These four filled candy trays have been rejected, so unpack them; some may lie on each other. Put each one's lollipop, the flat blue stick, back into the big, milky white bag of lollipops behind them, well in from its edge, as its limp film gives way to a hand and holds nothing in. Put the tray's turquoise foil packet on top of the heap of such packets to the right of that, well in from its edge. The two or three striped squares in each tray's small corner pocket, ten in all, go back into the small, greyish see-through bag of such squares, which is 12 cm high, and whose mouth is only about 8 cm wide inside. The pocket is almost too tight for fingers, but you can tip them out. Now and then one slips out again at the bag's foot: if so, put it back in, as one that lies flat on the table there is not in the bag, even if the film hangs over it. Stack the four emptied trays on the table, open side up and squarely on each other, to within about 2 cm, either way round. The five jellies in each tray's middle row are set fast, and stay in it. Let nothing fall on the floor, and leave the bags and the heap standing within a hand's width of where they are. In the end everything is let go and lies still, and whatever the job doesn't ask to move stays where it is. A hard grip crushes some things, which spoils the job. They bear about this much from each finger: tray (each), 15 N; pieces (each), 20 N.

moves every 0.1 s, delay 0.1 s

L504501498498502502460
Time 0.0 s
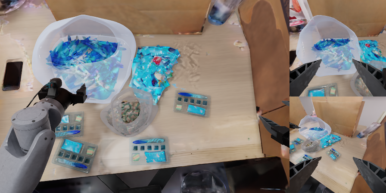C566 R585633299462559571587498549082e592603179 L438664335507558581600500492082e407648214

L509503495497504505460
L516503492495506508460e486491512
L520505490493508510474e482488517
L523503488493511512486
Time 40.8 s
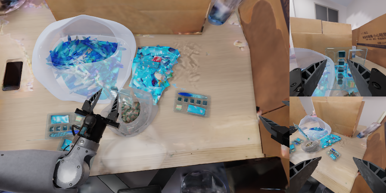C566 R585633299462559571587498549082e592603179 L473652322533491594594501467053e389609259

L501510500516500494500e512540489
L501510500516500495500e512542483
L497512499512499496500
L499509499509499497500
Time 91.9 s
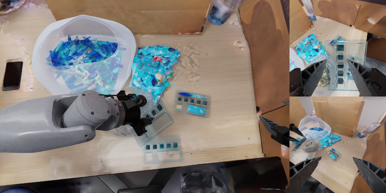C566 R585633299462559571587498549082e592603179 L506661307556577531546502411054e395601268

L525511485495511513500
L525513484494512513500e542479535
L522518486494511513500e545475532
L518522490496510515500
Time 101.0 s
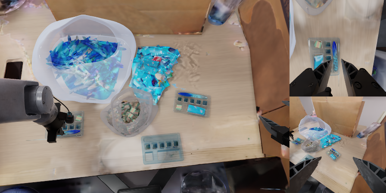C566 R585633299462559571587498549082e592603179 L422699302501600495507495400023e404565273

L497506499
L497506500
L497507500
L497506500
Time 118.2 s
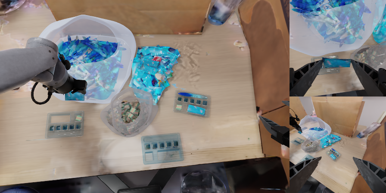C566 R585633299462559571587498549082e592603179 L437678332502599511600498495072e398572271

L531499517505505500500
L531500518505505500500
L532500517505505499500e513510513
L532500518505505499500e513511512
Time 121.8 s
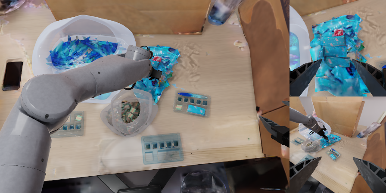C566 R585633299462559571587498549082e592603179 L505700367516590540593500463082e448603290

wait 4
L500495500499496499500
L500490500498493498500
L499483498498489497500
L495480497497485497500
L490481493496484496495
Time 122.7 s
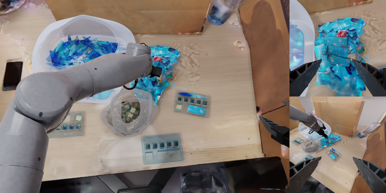C566 R585633299462559571587498549082e592603179 L503696366512591540597497476082e446602291

L484482489496483496495
L477489485496483497492
L474494483497485497492
L472498481497486497494e464503493
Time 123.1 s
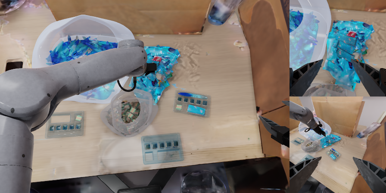C566 R585633299462559571587498549082e592603179 L495691361506593537600492502073e437599290

L471498480496486497500e465505491
L472500479496486496500
L472499480497487496500
L471499480497487497500
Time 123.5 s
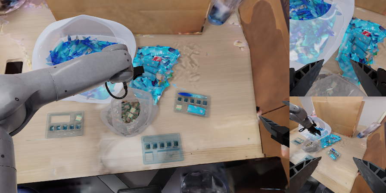C566 R585633299462559571587498549082e592603179 L483690353503594533597489523070e424600287

L471499480496486497500
L471500480496486497500
L471500481497486497500e472508483
L471500480497487497500e472510481
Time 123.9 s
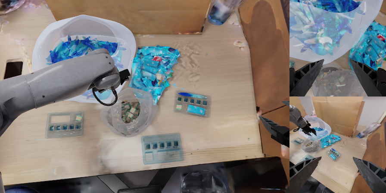C566 R585633299462559571587498549082e592603179 L470690346500596529589487543070e412600282

L472500479496486496500
L471499480496486497500
L471499481497486497500
L471499480497486497500e477508477
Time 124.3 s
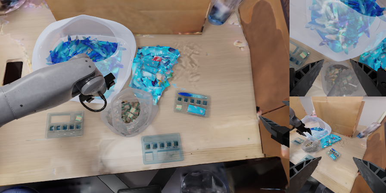C566 R585633299462559571587498549082e592603179 L458690338498597523578487561070e402602275

L470499480497486498500e478510475
L472500480497486497500
L472500480497486497500
L470499480497486497500
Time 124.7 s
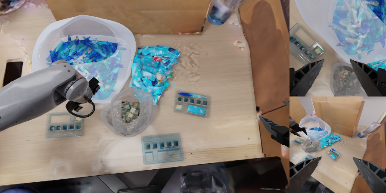C566 R585633299462559571587498549082e592603179 L446690330497598518563488577070e393604265

L470499480497486497500
L470499481497486497500e484505473
L471499481497486498500e486507472
L471500480497486497500
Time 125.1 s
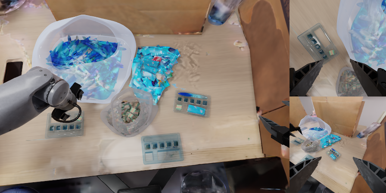C566 R585633299462559571587498549082e592603179 L433690322497599513545490588070e386604255

L471500480497486497500
L469500481497485498500
L470500481497486497500
L472507482497485497500e493504476
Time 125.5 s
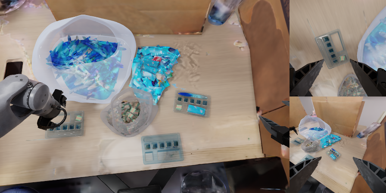C566 R585633299462559571587498549082e592603179 L421691313499600507526493596070e381603245

L475512485497484498500e496508481
L485511488497489498500
L491513494498493499500
L495515498498493499500
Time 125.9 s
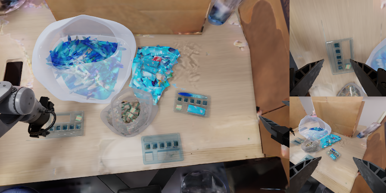C566 R585633299462559571587498549082e592603179 L413695308501600503508497600070e379605239

L496516497498493499500
L497513498499494499500e503514496
L498508499499497499500e503515494
L501507499500498499500
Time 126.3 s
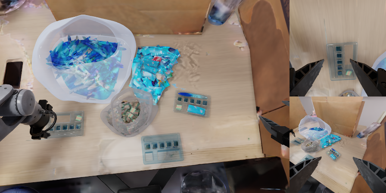C566 R585633299462559571587498549082e592603179 L411700307502600501499499600070e380608239

L501507500500498499500
L501507500499498499500
L500506501500497500500
L500506501e504513497
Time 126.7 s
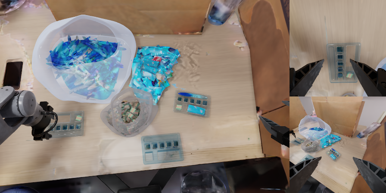C566 R585633299462559571587498549082e592603179 L411703307503600500496500600070e381611238

L501506501500498499500e504515496
L503505500
hold
hold
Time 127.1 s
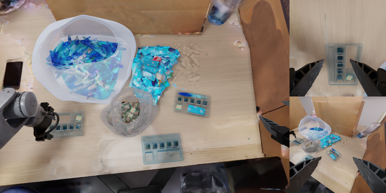C566 R585633299462559571587498549082e592603179 L411705307504600500494500600070e382615237

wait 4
L499502500
L499505500
L499507499
L500507498
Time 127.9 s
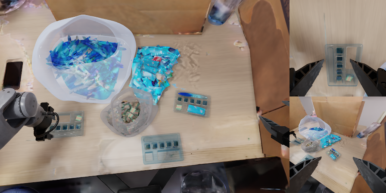C566 R585633299462559571587498549082e592603179 L411706307504600501494500600070e382615237

L500507498e504512497
L500507499e505514496
L502506499
L501504499
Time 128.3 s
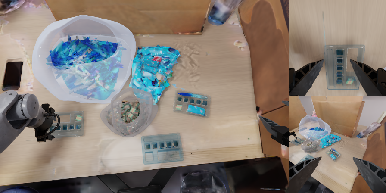C566 R585633299462559571587498549082e592603179 L411709307504600501494499600070e383619236

L500502499
L500502499
L500501500500500500495
L499500500500500500495e502505499
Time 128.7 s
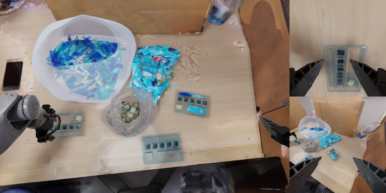C566 R585633299462559571587498549082e592603179 L411710307504600500494500600068e383619236

L500500500500500500492
L501501499499500500492
L500500500500500500492
L499499501500500500492
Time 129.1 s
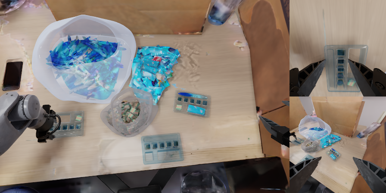C566 R585633299462559571587498549082e592603179 L411710307504600500494500600058e384620236

L499500500500500500492
L500500500500500500492
L500500500500500500495
L500500500500500500495
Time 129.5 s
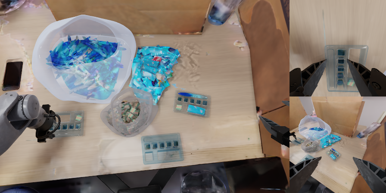C566 R585633299462559571587498549082e592603179 L411710307504600500494500600053e384620236

L500500500500500500506
hold
hold
hold
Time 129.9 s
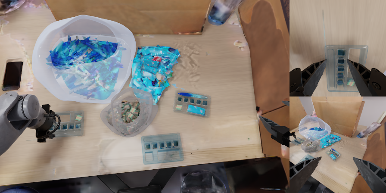C566 R585633299462559571587498549082e592603179 L411710307504600500494500600053e384620236

L500493500
L500487500
L500479506501505503500
L500475510502510506500
L502475514503514507500
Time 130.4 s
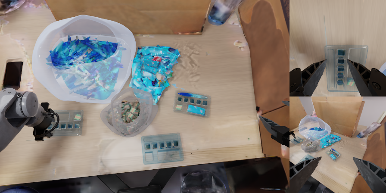C566 R585633299462559571587498549082e592603179 L411704308501600500499500600053e383619236

L502477515503516509500
L503477517504516509500
L504477517504517508500
L503478516503517509500
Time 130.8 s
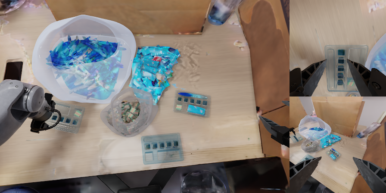C566 R585633299462559571587498549082e592603179 L411695314488599506522497598053e383617240

L503478516503516509500
L504478516503516509500e499486513
L504477516504517509500e498483512
L505476517505517509500
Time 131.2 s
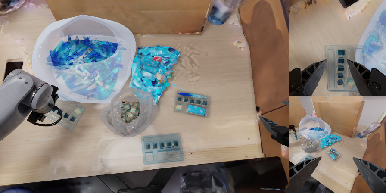C566 R585633299462559571587498549082e592603179 L412686320478596514545497589053e384614245

L507478517505516509500
L513480516506516508500
L518480516507516508500
L523481515508516507500e501489510
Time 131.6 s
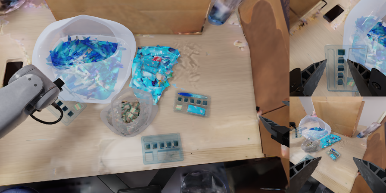C566 R585633299462559571587498549082e592603179 L415677327470591529566498576053e384611248

L526482515509516507500e501489510
L525481516510516507500
L529483515510516506500
L529483514510515506500
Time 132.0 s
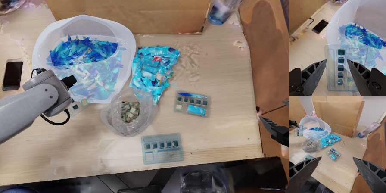C566 R585633299462559571587498549082e592603179 L425669334469582548581496558053e385608252

L529484514510515506500
L529484512510516506500
L529485510509516506500e502494507
L529487505510515505500e500494503
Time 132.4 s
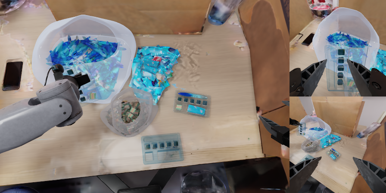C566 R585633299462559571587498549082e592603179 L436662339475571566593497538053e386609254

L528488501511515504500
L528493493511515502500
L526495488511515501500
L527498482510515501500
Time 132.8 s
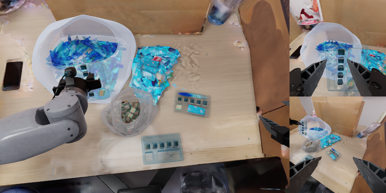C566 R585633299462559571587498549082e592603179 L448657340489556582599497516053e385608253

L526499479511515500500
L526501478511515499500
L524502478510514500500
L525501478510514500500
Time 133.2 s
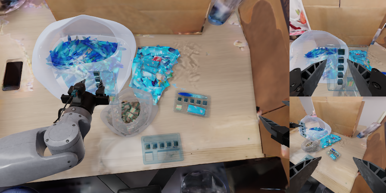C566 R585633299462559571587498549082e592603179 L460654333508539592600496493053e383609247

L524501479510513500500
L514503486505508500500
L511503488506507499500
L513499489511508498500
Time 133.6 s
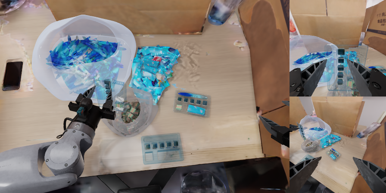C566 R585633299462559571587498549082e592603179 L468653326524526594597498476053e382610243

L509506489507506499500
L505507491510503498500
L505505492515503496500e506520495
L502511493508502498500e504515495
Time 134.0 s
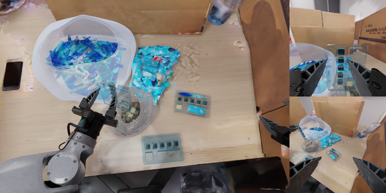C566 R585633299462559571587498549082e592603179 L472652322532507594595500468053e382613242

L499508498508500497500
L501501501515500495500
L501507501516500495500
L501509502516500495500
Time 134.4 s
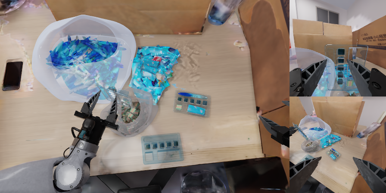C566 R585633299462559571587498549082e592603179 L472653321533487594594500467053e386621242

L501509502516500495500
L501510502516500494500
L500509500513499496500
L500508500509499497500e515522491
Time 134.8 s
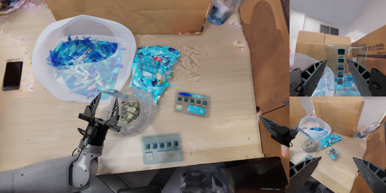C566 R585633299462559571587498549082e592603179 L472655322530462587594500467053e393631244

L500505500504500498500e508513491
L498504500
hold
hold
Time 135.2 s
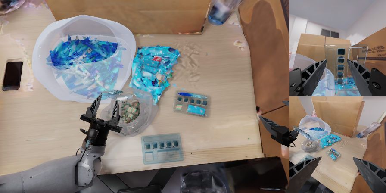C566 R585633299462559571587498549082e592603179 L472657322529456585595500467053e396635242

hold
L503498501497502502500
L507497502494503503500
L511492502491504504500
L514491503488506505500
L515488503486507506500
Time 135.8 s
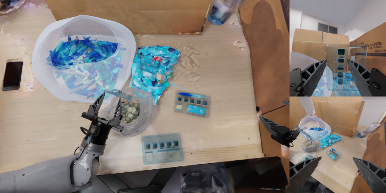C566 R585633299462559571587498549082e592603179 L476656323535469588593501463053e393631243

L516487503485507507500
L517487501486508507500e486477498
L516488500487508507500e488479497
L514490499487508508500
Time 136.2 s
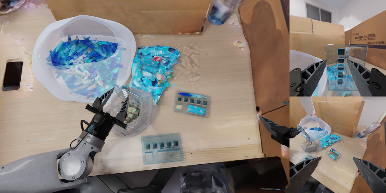C566 R585633299462559571587498549082e592603179 L483654324547494588588502453053e387621244

L514490497488509508500
L513491495489510509500
L512492493490510509500
L511494492491511509500
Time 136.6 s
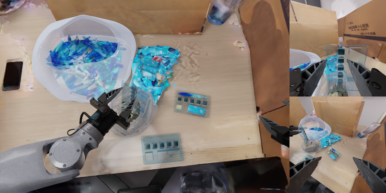C566 R585633299462559571587498549082e592603179 L489653321558518579580503440053e383612244

L511497490491512510500
L510497489491511510500
L511497488492512509500
L511498488492512510500
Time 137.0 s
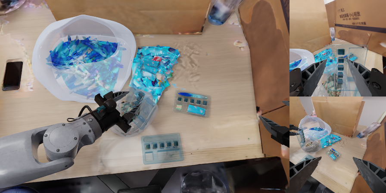C566 R585633299462559571587498549082e592603179 L494654316566539564568504427053e381606246

L511499489492511510500
L515499488492512510500
L516502488492511511500
L519503489492510512500e516503529
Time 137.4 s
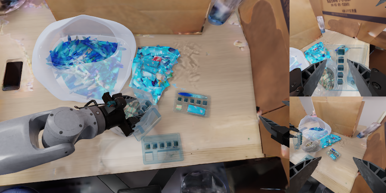C566 R585633299462559571587498549082e592603179 L498656310568558545554502416053e384603252

L521505488492510513500e521504534
L525507487493510513500
L526509488494509514500
L529510487494508514500
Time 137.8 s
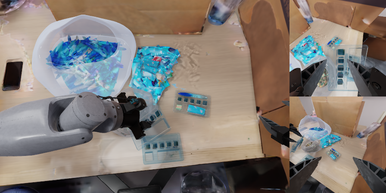C566 R585633299462559571587498549082e592603179 L506660304559576528542501409053e394603266

L530511487494508515500e547485545
L530514487494508516500e552478543
L526517490496509517500
L524522490496508516500
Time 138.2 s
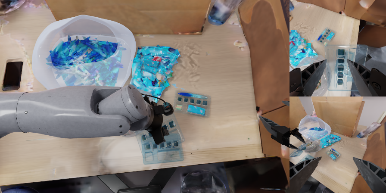C566 R585633299462559571587498549082e592603179 L517666298542590514531501405053e413599282

L521525491496507516500e558477523
L516529493496507515500e557470518
L510530498498508515500
L503533499498506514500
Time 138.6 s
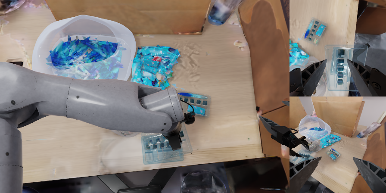C566 R585633299462559571587498549082e592603179 L525677294522597505521500402053e436592291

L501532499498505511500e542490502
L499521501499503507500e529487500
L498516503501503506500
L498517502500503506500
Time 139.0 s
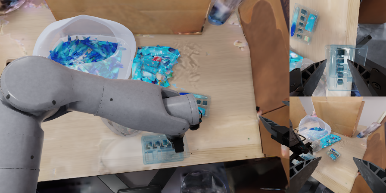C566 R585633299462559571587498549082e592603179 L526687293509600501514500401053e451588291

L499517499499502506500
L499514500499501505500e524490497
L500508499e522482496
L497506505502502503500
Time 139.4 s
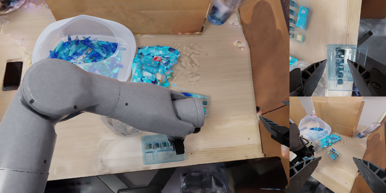C566 R585633299462559571587498549082e592603179 L526693292502600499512499401053e458588291

L497507503501502503500
L498508500500501503500e516492496
L499507499499501503500e518490495
L498506504501502503500
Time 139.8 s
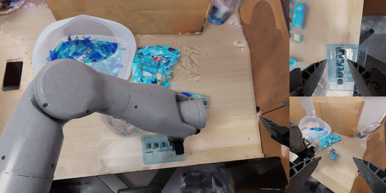C566 R585633299462559571587498549082e592603179 L526696292499600499510499400053e464585289

L499506503
L499504500
L499502500e506497498
Le506496498
